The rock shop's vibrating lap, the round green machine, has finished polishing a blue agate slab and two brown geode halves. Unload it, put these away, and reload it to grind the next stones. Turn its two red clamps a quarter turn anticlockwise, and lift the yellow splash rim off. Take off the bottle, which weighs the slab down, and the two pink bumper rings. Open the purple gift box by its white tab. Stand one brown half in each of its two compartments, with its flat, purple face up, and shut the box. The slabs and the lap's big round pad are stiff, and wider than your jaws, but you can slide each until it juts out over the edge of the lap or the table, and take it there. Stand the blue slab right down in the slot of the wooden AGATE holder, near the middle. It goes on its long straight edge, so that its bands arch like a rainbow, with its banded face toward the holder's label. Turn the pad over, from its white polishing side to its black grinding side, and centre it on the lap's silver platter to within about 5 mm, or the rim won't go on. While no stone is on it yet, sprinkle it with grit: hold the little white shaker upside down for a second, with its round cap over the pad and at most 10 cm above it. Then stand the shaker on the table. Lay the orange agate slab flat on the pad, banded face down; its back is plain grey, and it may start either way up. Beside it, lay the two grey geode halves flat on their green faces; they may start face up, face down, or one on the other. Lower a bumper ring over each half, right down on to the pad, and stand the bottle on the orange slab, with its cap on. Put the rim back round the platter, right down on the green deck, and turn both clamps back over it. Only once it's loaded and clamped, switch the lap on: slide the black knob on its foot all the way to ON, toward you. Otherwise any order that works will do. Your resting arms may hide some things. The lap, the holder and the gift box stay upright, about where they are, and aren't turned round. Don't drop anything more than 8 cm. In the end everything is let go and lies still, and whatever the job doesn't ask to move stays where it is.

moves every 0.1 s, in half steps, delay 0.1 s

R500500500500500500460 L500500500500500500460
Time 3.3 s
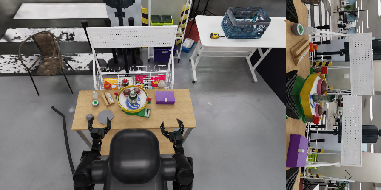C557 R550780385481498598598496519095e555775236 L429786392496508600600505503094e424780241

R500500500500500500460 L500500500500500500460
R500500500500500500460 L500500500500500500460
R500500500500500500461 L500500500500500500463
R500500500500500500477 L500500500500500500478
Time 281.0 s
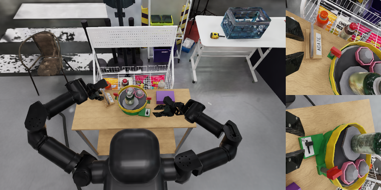C557 R523795403429565526535501594031e617728320 L430773423521588542545529416025e382692326

R500478494 L494498498500494496500
R500480494 L494498498
R500482496 L492500498500496498500
R498482496 L494500496
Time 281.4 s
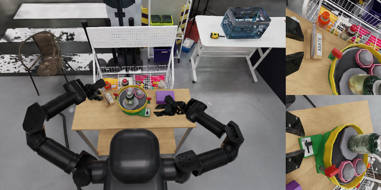C557 R525792403428565526535501594031e618726319 L429773422522588543548528417025e380692325

R498482494 L494498496500496498500
R496486496 L496498498
R496492496
R494496496
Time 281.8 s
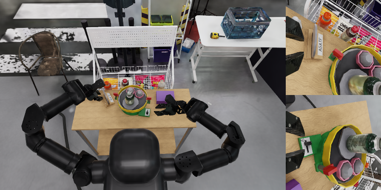C557 R525790403428565526535501594031e618725318 L428773422522587543550528418025e379693324

R494496496
R494496496
R494496496
R496496498
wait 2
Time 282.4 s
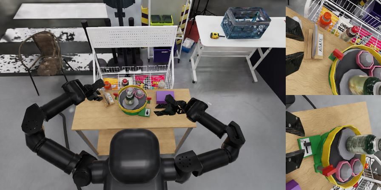C557 R525789402428565526534501594031e618725318 L428773422522587543550528418025e379693324

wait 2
R490522503
R479542509
R479558511
R481560515500500500500
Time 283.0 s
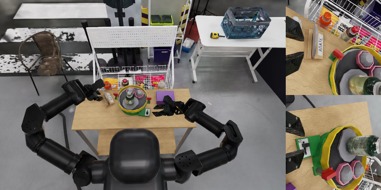C557 R521794403428564526534500594031e617727321 L428773422522587543550528418025e379693324

R481562515
R479562515
R477554515
R473548514
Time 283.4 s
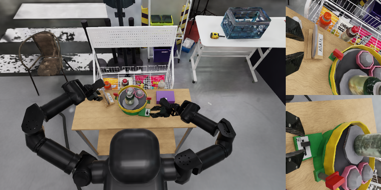C557 R516805406427564525533500594031e613732326 L428773422522587543550528418025e379693324

R473540511
R476534505
R487520489
R497508478e507512486
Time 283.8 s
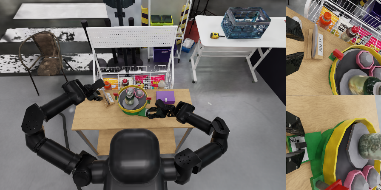C557 R510811407428564526533500594031e609736330 L428773422522587543550528418025e379693324

R501504482e507510486
R500504492
R512492497
R526482499
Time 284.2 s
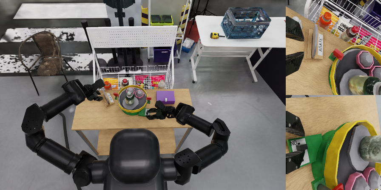C557 R511811405428564526534500594031e610737328 L428773422522587543550528418025e379693324

R546448493
R559420485
R553398489
R539394488
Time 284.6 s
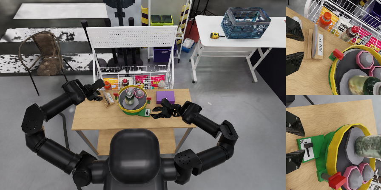C557 R520800402428565525534501594031e615731322 L428773422522587543550528418025e379693324

R518434495
R506478502
hold
hold
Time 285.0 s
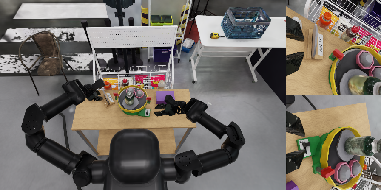C557 R524789401428564526534500594031e618726317 L428773422522587543550528418025e379693324

hold
hold
hold
hold
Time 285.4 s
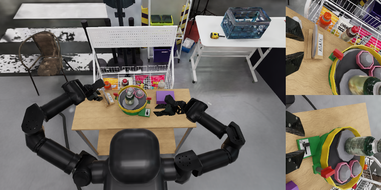C557 R524789401428564526534500594031e618726317 L428773422522587543550528418025e379693324

hold
hold
hold
hold
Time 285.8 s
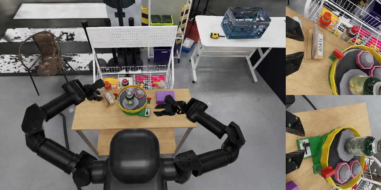C557 R524789401428564526534500594031e618726317 L428773422522587543550528418025e379693324

hold
hold
hold
hold
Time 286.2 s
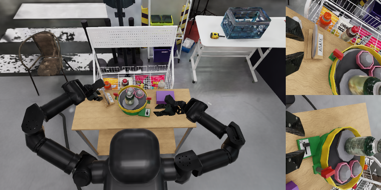C557 R524789401428564526534500594031e618726317 L428773422522587543550528418025e379693324

done
